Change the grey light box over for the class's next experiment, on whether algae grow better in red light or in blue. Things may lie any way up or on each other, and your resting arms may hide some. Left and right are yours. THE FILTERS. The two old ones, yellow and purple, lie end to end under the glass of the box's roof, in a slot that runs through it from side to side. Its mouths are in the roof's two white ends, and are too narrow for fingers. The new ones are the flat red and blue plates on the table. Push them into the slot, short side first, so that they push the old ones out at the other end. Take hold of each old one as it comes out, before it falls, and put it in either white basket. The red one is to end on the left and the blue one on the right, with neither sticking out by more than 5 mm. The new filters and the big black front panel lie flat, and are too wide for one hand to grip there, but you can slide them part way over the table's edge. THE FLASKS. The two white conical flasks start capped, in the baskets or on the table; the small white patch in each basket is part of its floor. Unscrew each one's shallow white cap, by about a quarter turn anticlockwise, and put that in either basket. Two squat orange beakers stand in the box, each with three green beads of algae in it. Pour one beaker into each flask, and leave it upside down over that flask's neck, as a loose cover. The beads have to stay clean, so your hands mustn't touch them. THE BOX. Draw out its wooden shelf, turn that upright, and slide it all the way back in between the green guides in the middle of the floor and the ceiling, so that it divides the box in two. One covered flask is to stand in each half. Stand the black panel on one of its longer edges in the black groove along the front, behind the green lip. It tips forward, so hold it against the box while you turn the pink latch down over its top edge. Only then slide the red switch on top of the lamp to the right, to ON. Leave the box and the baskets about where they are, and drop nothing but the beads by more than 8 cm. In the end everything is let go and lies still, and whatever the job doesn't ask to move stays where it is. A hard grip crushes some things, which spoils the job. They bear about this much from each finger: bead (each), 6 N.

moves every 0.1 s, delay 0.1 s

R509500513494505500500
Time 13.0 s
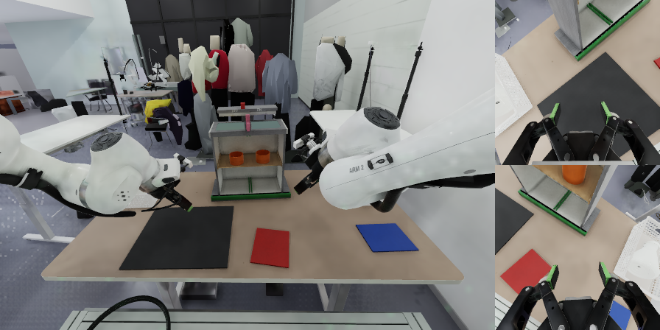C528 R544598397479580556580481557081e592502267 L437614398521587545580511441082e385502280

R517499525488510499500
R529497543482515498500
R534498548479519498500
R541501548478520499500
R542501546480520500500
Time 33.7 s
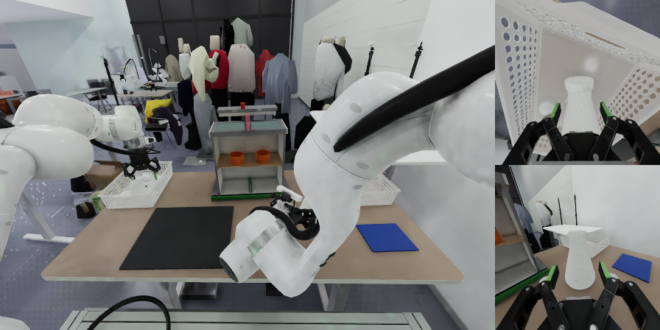C528 R545606391570498571571499430079e560513302 L375629457505599488593500536078e384539349

R500500500500500500493 L500500499500500500460
L499500500500500500460
L500500500500500500460
L500500500500500500460
L500500500500500500460
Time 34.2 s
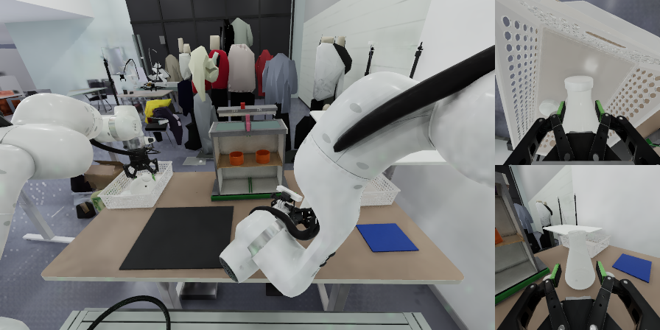C528 R545606391570498571571499430071e560513302 L375629457505599488593500536064e385538348

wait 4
L500490501
L500479501
L500465499
L499459498
R495493501496501505500 L500458498
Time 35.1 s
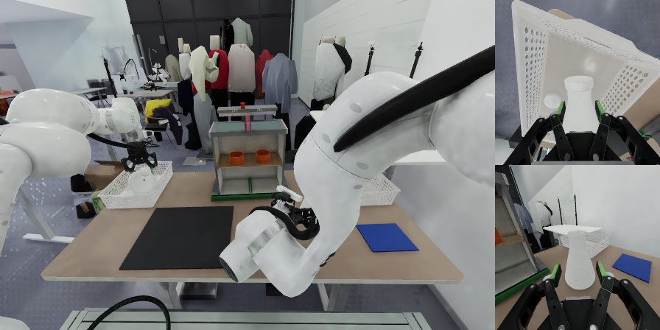C528 R545606391570498571571499430071e562512301 L375617457505599488593500536064e385536347

R491487501493502510500 L501459498
R485475503489504516500 L513462491500499503490
R484472502487505519500 L523464485500498505490
R482473503486505520500 L539477475502498508490
R483473503487504519500 L544489470503498509490
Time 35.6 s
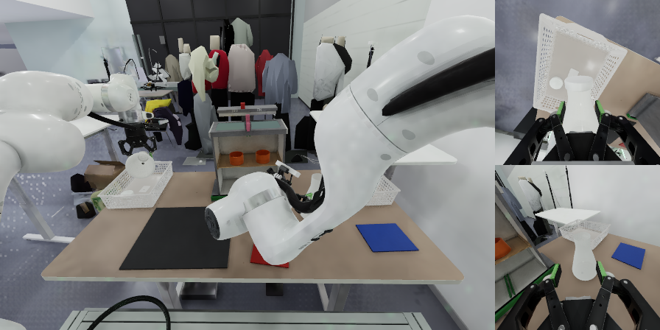C528 R538595392571532563565506424071e570506292 L385597452499599489592505538064e388528339

R483475503487504519500 L547495467507498510490
R482474503487504519500 L546492468509498510490
R482473503487505520500 L545490468514498510490
R481473503487505520500 L546492469518498511490
R481472504486504519500 L548494469523500512490
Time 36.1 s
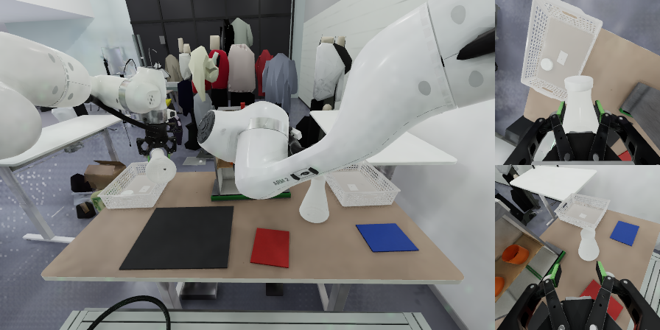C528 R528581394557568546555510417071e576504287 L411592437480598510589514543064e395511316

R482472504487504519500 L547493469526500512490
R481472502487505519500 L546495471528501512490
R481472502487504519500 L545496472529502512490
R480472503486504519500 L547498472529502512490
R480472504487505520500 L546498471528503512490
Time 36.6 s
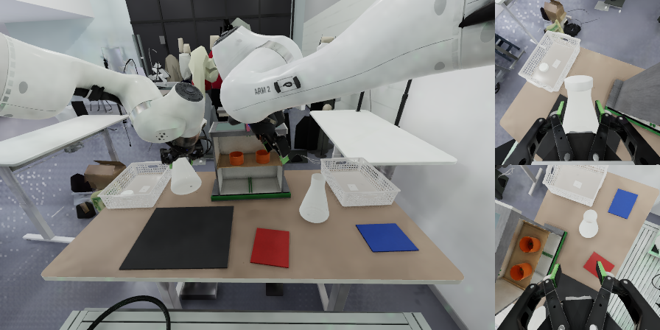C528 R518566395530593522544507411071e577504290 L437589422462574555588510547064e395504296

R473474502487505519500 L545499469527504512490
R468476500487504519500 L545500468527505511490
R460486496490503515500 L544503466528505510490
R458494495493502511500 L543506466528505509490
R454506489496501505500 L541507465528506509490
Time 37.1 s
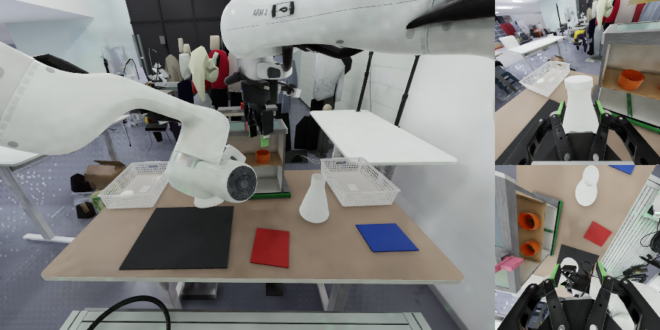C528 R500558394502600502536501407071e572508300 L462589404459529586591505542064e404505293

R453511489 L539507466528506508490
R456514490 L527505475521504505490
R457514491 L517504484514502504490
R470510494 L505498497506501501490
R480506497
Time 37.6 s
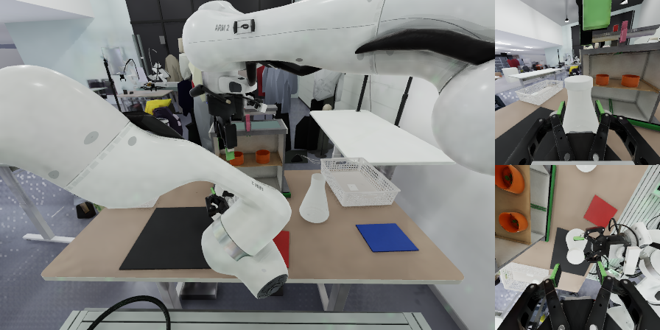C528 R478565387500600499536499407071e565513306 L476592392464495593593500536064e418511299

R493500501 L498499500
R498499501 L498499501
L498501500
hold
hold
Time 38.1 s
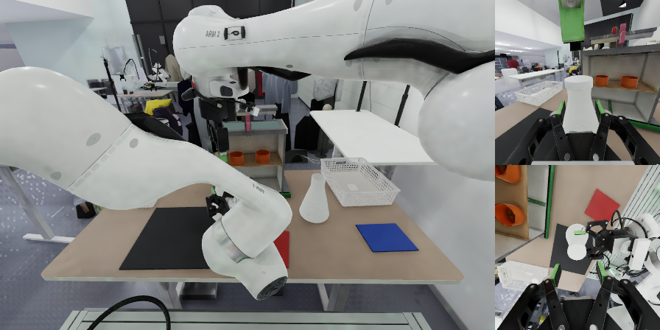C528 R476566387500600499536499407071e563514307 L475592392465496593593500535064e418511299

hold
hold
hold
hold
hold
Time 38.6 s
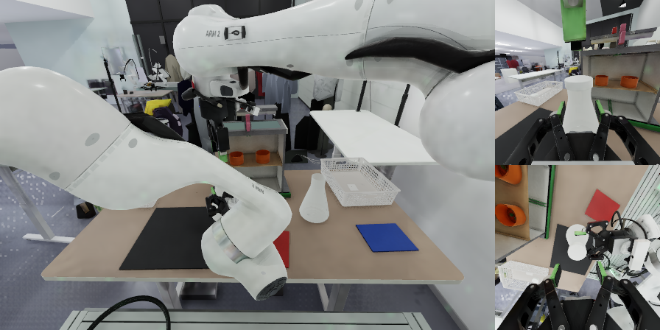C528 R476565388500600500536500407071e563514307 L475592392465496593594500535064e418511299

R501506501
R502513502
R502523503500500501500
R502528503
R502525501
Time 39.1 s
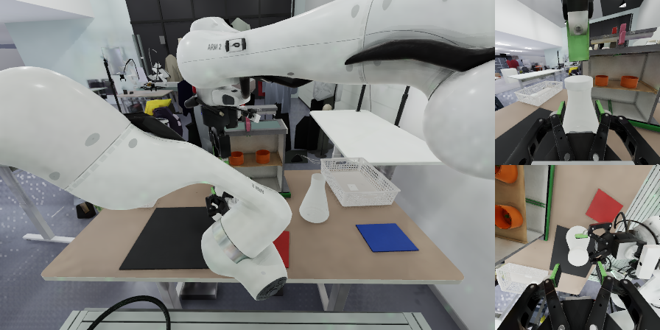C528 R477574389500600500535500406071e564513306 L475592392465496593594500535064e418511299

R500520500
R499511499
R499507499
R500502499
hold
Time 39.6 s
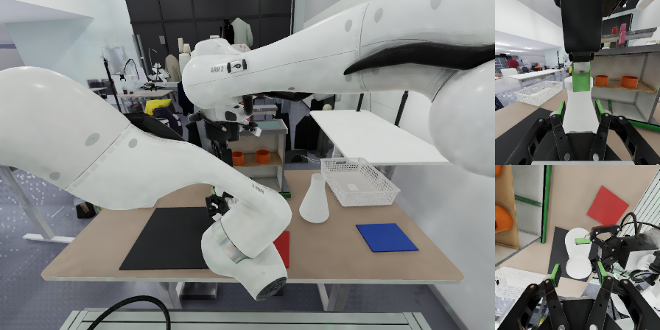C528 R477580389500600500536500407071e565513306 L475592392465496593594500535064e418511299

hold
hold
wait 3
R500500500500500500460
R500500500500500500460
R500500500500500500460
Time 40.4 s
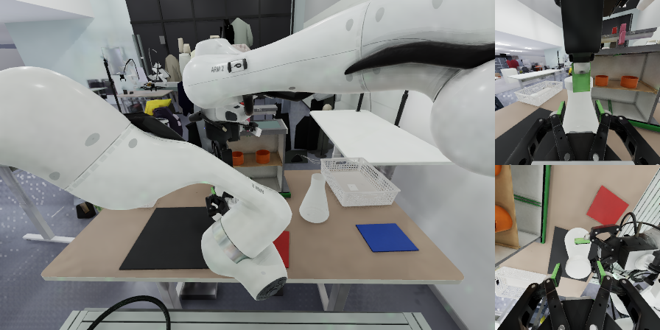C528 R477580389500600500536500407059e565513305 L475592392465496593594500535064e418511299

R500500500500500500460
R500501500500500500460
R500501500500500500460
R500501500500500500460
hold
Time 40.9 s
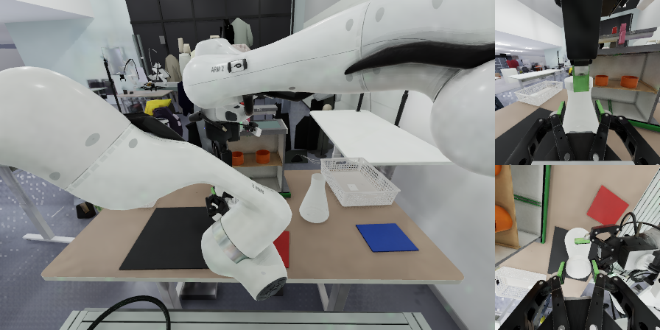C528 R477580389499600500538500408052e565513306 L475592392465496593594500535064e418511299

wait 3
R500500500500490500490
R500500500500480500490
R500500500500471500490
R500500500500464500490
R500500501500462500490
R500500500500463499490
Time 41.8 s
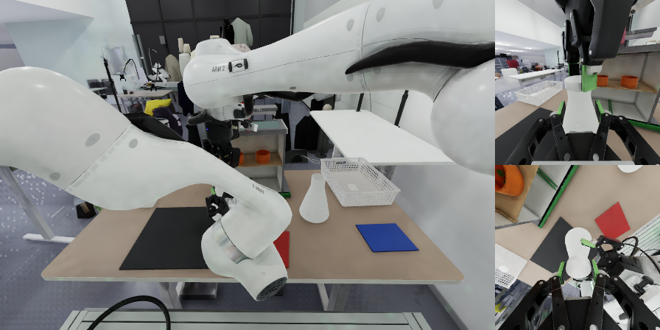C528 R477580389498600500580501441052e565513306 L475592392465496593594500535064e418511299

R500500500500463499490
R501500500500463499490
R501500500500463500490
R501500500500463499490
R501498500500468499490
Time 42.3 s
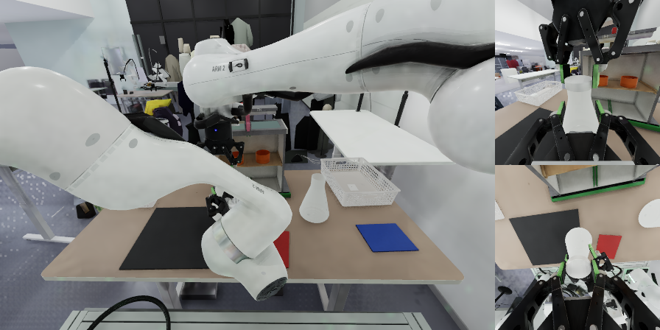C528 R477580389498600501600502508052e565513307 L475592392465495593594500535064e418511299

R501496500500474499490
R502486500500486499490
R502477500500496499490
R502478500
R501486500
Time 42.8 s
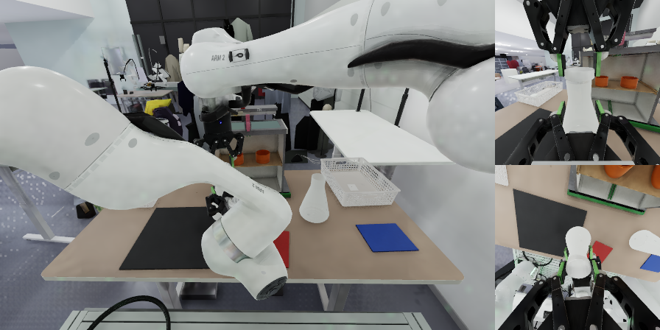C528 R477573389499600500595501531052e565514308 L475591392464495593593500536064e418511299

R499496500
R499497500
R500498500
hold
hold
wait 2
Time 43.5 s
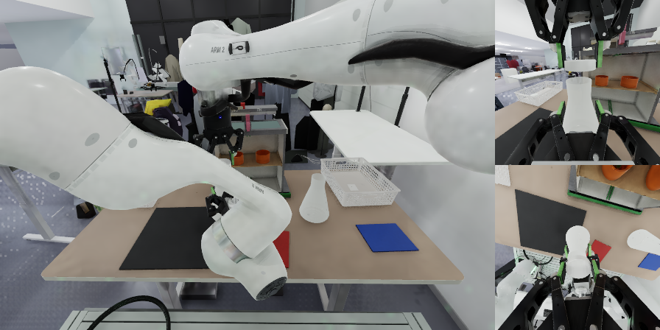C528 R477572389499600500595501532052e565514308 L475592392465496593594500535064e418511299

hold
hold
hold
R515497505500504501490 L488502504499496500490
R529494510500509501490 L477505507499492500490
R549492516500513502490 L464508512499488500490
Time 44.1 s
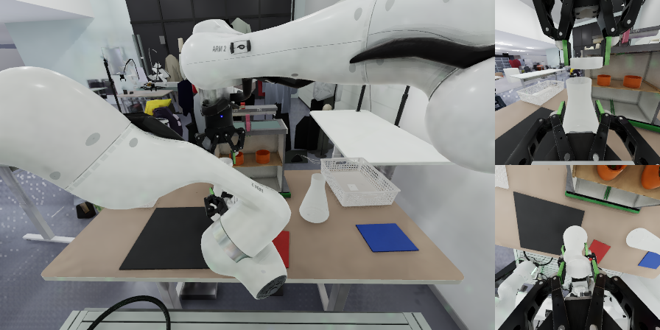C528 R483570391499600500597501525052e567512306 L470593393459496591591500541064e418511300

R555492517501516502490 L459510513499486499490
R558496518502517502490 L456510514499485499490
R556498517502516502490 L457509514499485499490
R555504517502516502490 L459510513499486500490
R556509519502516501490 L459511513499486500490
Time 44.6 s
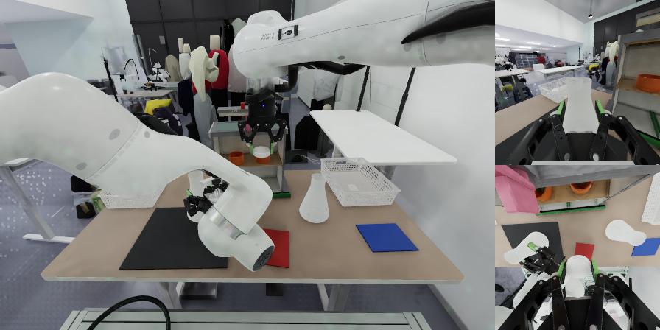C528 R513568401498600504600503494052e578506298 L447598400436499577577501564064e419513306

R555515519502516500490 L469517510500490499490
R553518519503516499490 L479522508500493499490
R552522520503515499490 L493520502500497500490
R552524521502514498490 L499514501
R552524523500515498490 L502505500
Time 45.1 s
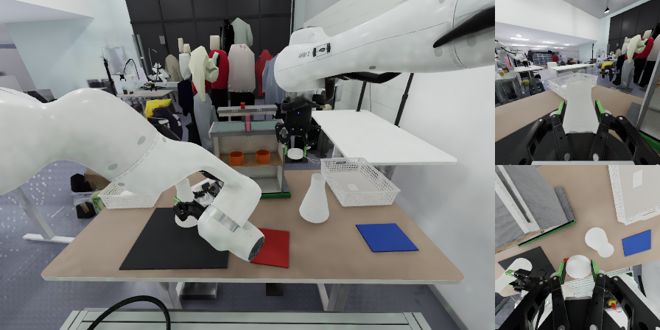C528 R542578412502600507594501465052e583505296 L437607403428499569569500572064e421516311

R551522524499516498490 L501506500
R551521525499516499490 L500505501
R552521525498516500490 L500505501
R551523524498517501490 L500505501
R550524523498518502490 L500505501
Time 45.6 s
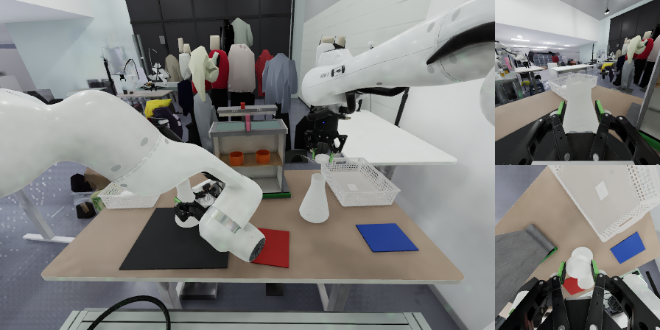C528 R571590424505600502578497438052e587508305 L437607403428498569569500572064e422517312

R548527521499518502490 L500505501
R547529520499518503490 L500505501
R544534519500517503490 L500505501
R543536519500517503490 L500505501
R531541513500513502490 L500505501
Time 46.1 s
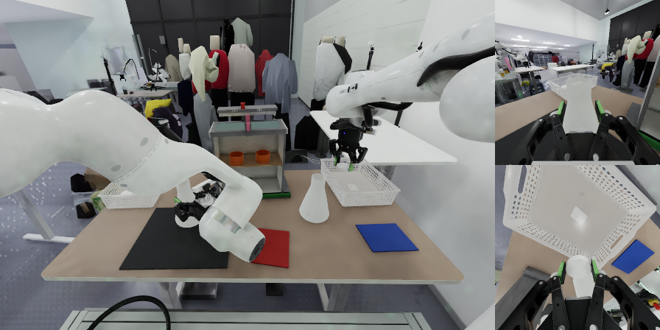C528 R598609435501600499551498414052e591515318 L437607403428498569569500572064e422517312

R519545508500508502490 L500505501
R506546504501503501490 L500505501
R503544502 L500505501
R501531500 L500505501
R501520500 L500505501
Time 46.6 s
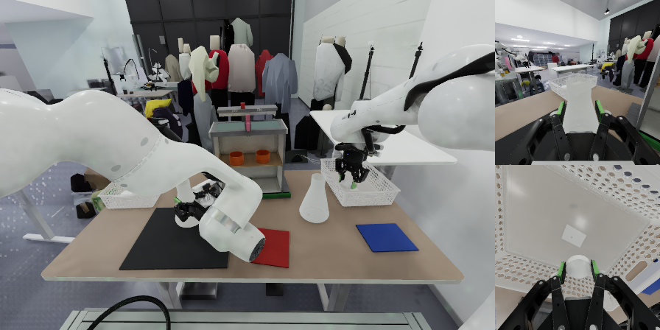C528 R601630436500600499547499412052e592520325 L437607403428498569569500572064e422517312

R500505500 L500505501
L500505501
L500505501
L500505501
L500505501
L500505501
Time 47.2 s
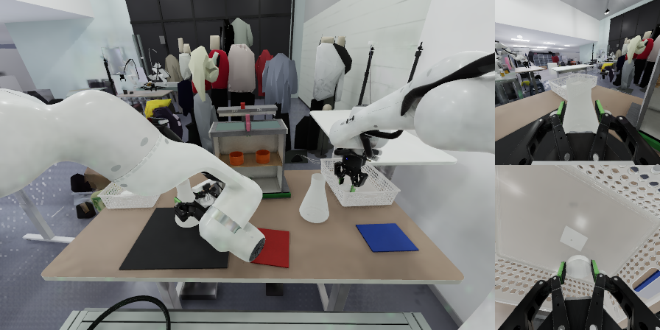C528 R601631436500600499547499412052e592520326 L437607403428498569569500572064e422517312

L500505501
L500505501
L500505501
L500505501
R500500500500501500516 L500505501499500499518
R500500500500501500516 L500505501499500499518
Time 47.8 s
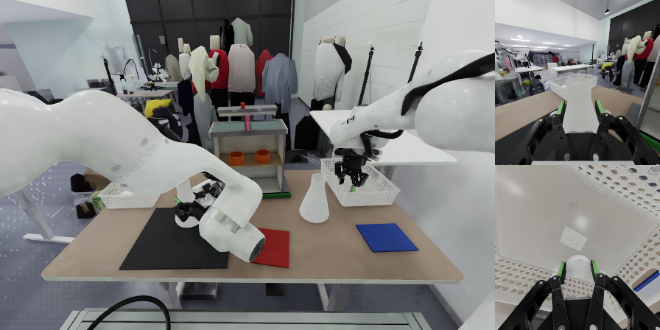C528 R601631436500600500547500412054e592520326 L437607403428499569569500572067e422517312

R500500500500500500516 L500505501499500499518
R500500500500500500511 L500502501500500500511
hold
hold
hold
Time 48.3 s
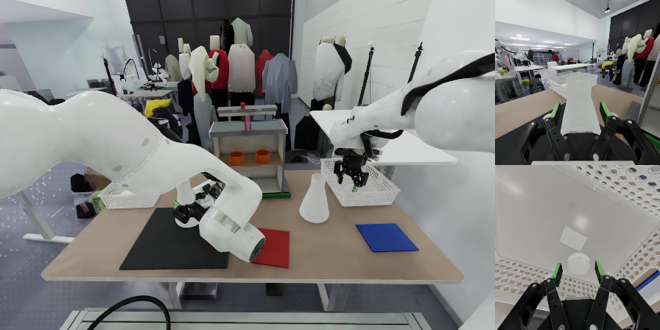C528 R601631436500600500547500412068e592520325 L437608403428499569569500572081e422517312

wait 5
R500489500 L508499493
R500477500 L515498485
R500461499 L526495475
R500455498 L530494472
R492456491505496494500 L537490492499508499500
R484458483511492489500 L541487512498516499500
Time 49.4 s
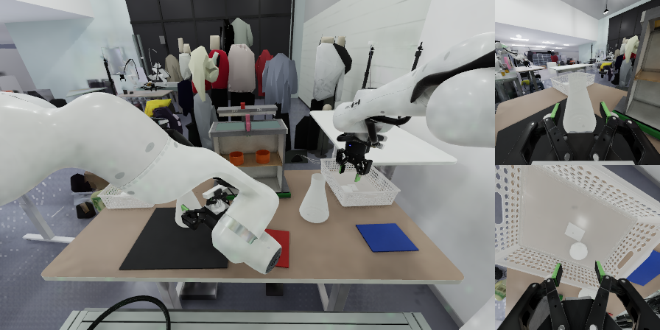C528 R600612436502600502549501413068e592514315 L452605394432499573573500568081e424517309

R473466471518488485500 L537484533497523499500
R472473466521486483500 L534483541496525498500
R472479466522486481500 L534485544496526498500
R470478467522487481500 L535484544496525499500
R472474469522487482500 L536485542497525499500
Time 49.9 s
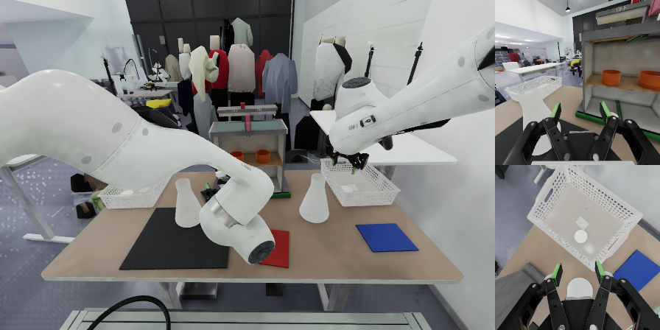C528 R584596420526587541571511431068e590503284 L473596414470505595595501530081e416512306

R473473468522486482500 L535486541497525499500
R473474468522486482500 L525489530498518499500
R471474469522487482500 L516493519498511499500
R472474470522487482500 L508498506499505499500
R472473471521487482500 L503500502
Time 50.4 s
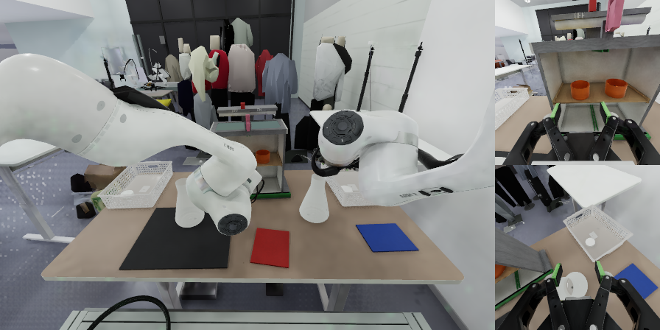C528 R567582404533552578590506457068e589503257 L485591427498509600600500502081e411510307

R481480479516491487500
R488487487510495492500
R496495497504498497500
R499497501
R501498501
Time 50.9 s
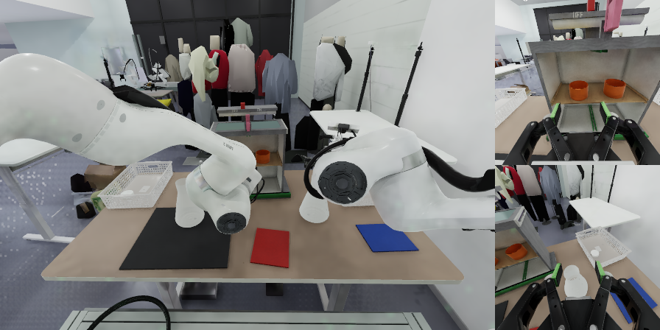C528 R561576397531535588594500467068e587506245 L485591427498509600600500502081e411510307

R501498501
R501498501
R501498501
hold
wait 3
L499500509500500500489
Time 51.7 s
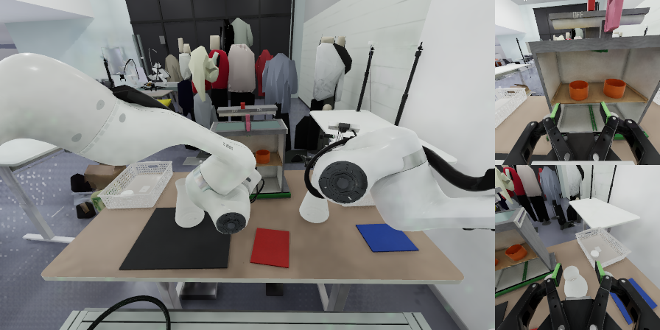C528 R561575397531534589594500467068e587506245 L485591427498509600600500502081e411511308

L499500519500500500489
L499501532500500500492
L500503538
L501503532
L501502525
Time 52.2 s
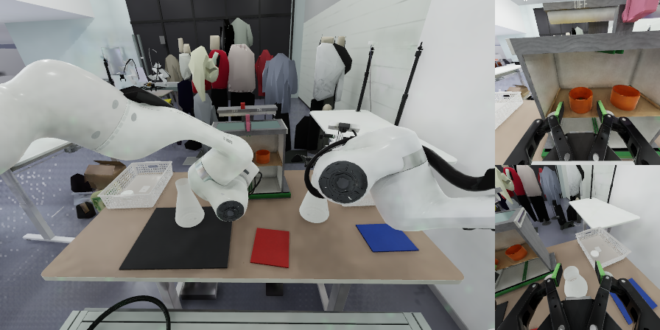C528 R561575397531534589594500467068e587506245 L483592441498509600600500502070e413513313

L502501515
L502501511
L502502505
L502501502
hold
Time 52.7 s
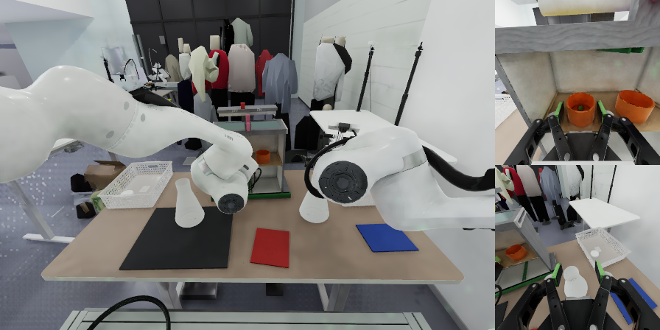C528 R561575397531534589594500467068e587506245 L484592446498509600600500502070e414516317

hold
L501500500500499500460
L501500501500499500460
L500500500500499500460
L500500500500500500460
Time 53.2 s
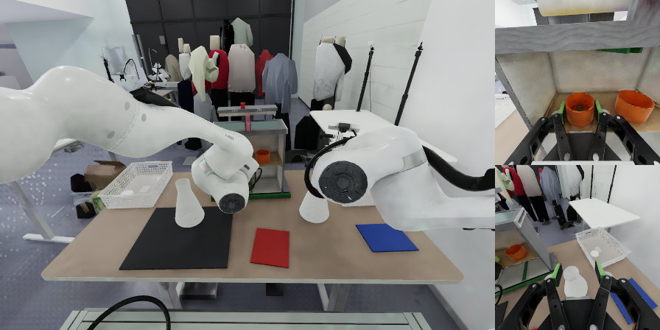C528 R561575397531534589594500467068e587506245 L484592446498509600600500502058e414516317

L499500500500500500460
L499500500500500500460
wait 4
L500497491
L501494483
L502495464
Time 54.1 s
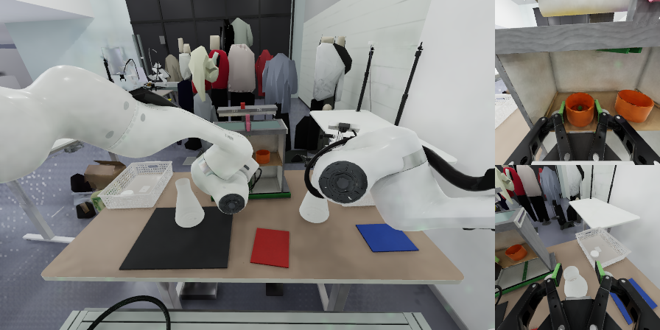C528 R561575397531534589594500467068e587506245 L484592443498509600600500502058e413514314

L502497452
L491494447500499503490
L481488451500498505490
L463481461498498508490
L454477467497497511490
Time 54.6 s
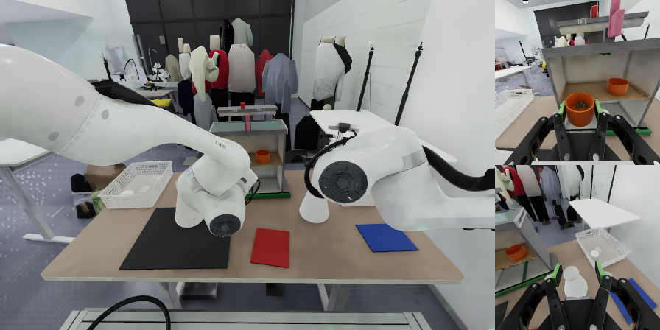C528 R561575397531534589594500467068e587506245 L477587419496510599600508503058e404507298

L445478473495495510490
L445481475495495508490
L444483479498493508490
L442482482501490509490
L443483484504489512490
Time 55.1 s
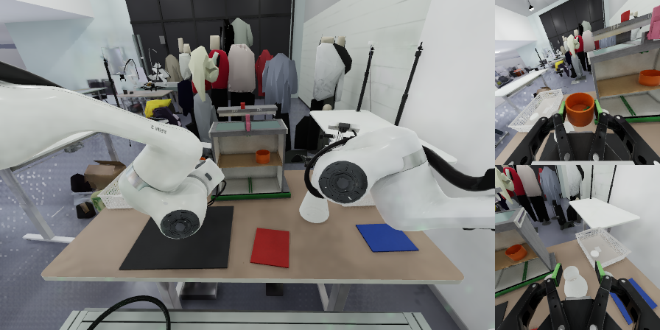C528 R561575397531534589594500467068e587506245 L446577408481512597595525515058e387502278

L443485484506489514490
L450506482502493511490
L459525480497496508490
L475528486495499504490
L487519493497500501490
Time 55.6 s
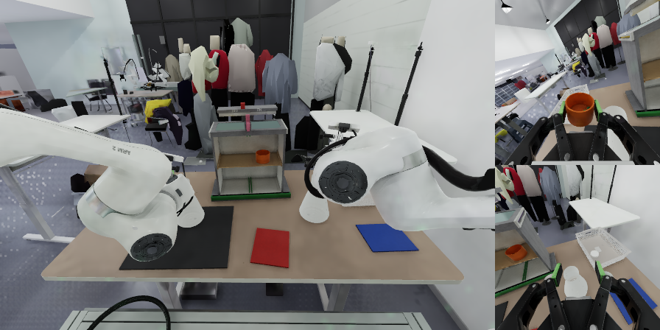C528 R561575397531534589594500467068e587506245 L422582399468507594587542527058e380503268

L499507499
hold
L502498501
L501498501
hold
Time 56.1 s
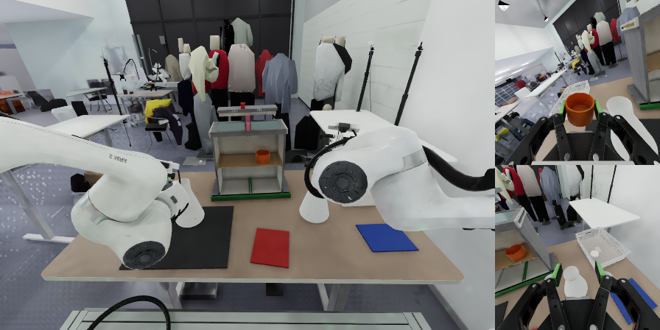C528 R561575397531534589594500467068e587506245 L421584398468508595587542526058e380503268

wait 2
L503498502497500509490
L506497503495500518490
L510496504493500526490
L511497505491500532490
L511495505490499533490
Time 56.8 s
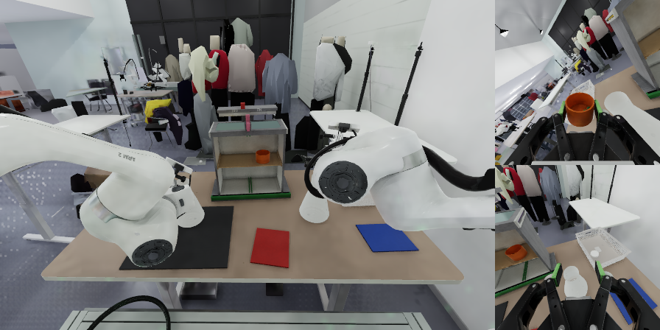C528 R561575397531534589594500467068e587506245 L425583400467506594565574518058e383502271

L511494506491499533490
L511496504492500530490
L510498503492500528490
L509498503493499524490
L508498503494499521490
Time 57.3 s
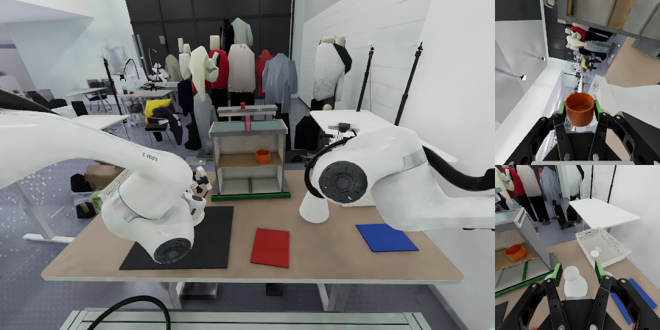C528 R561575397531534589594500467068e587506245 L430580402465501594515599504058e388502276

L506500502495499518490
L504499501496499515490
L504498501496500514490
L504499501496500514490
L503500501497500513490
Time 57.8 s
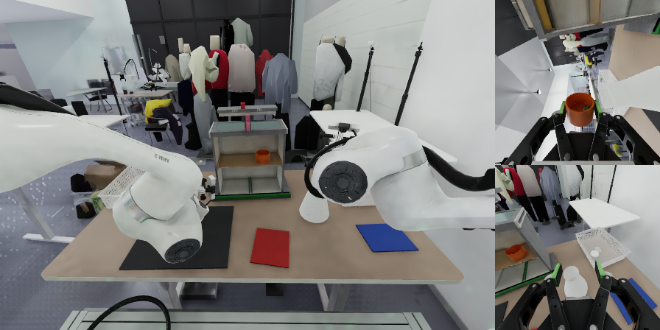C528 R561575397531534589594500467068e587506245 L433580403465499594485599495058e391502279

L503500501497500513490
L504500501496500514490
L504498501496499516490
L505499501495499518490
L505501501494500520490
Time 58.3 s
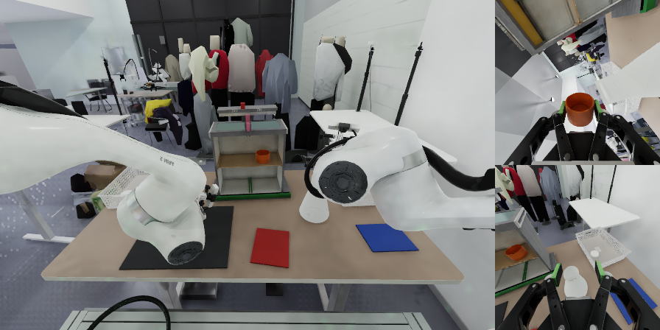C528 R561575397531534589594500467068e587506245 L435580403465497594457589487058e392502281

L504501502493500523490
L503501501493500525490
L502504500493500527490
L501505500492500529490
L499504500494500521490
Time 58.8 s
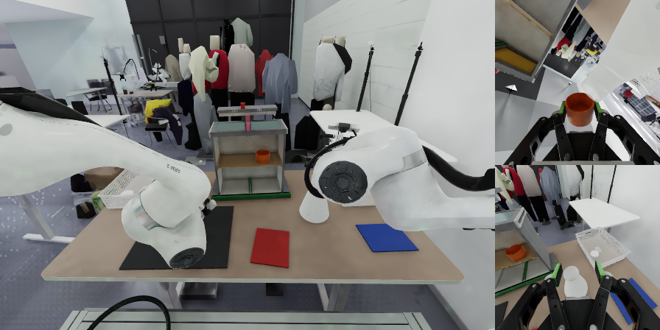C528 R561575397531534589594500467068e587506245 L436581404468494595420556477058e394502283

L500503500497500513490
L501501499499500506490
hold
hold
hold
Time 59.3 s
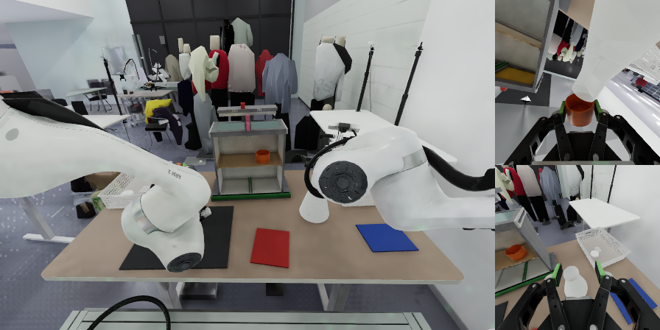C528 R561575397531534589594500467068e587506245 L436582404469493595415546475058e395502284

hold
L500503499499500503490
L501506500498500506490
L502509500497500510490
L503509501497500512490
L503509501497500512490
L503508502497500511490
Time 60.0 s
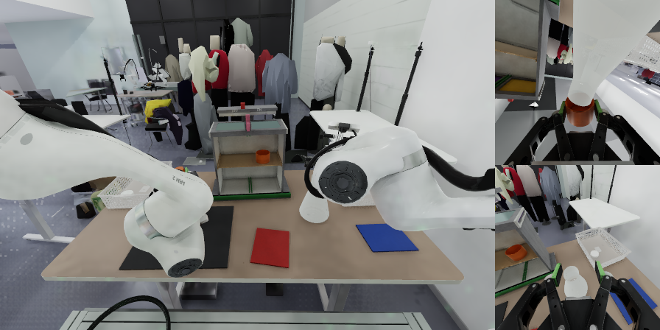C528 R561575397531534589594500467067e587506245 L437586403470493595408528473058e397503287

L503507502497500511490
L503507501497500511490
L503509501497500511490
L502511501496500511490
L501509501498500509490
